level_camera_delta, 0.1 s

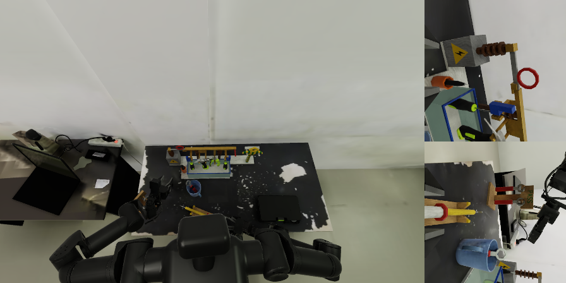R 59 1190 121, -91 25 34, 35 0 94, 40. L -259 1100 333, 21 50 84, 97 0 -24, 45. Camera 1300, 0 89 47, 100 0 0

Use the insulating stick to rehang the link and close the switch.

done
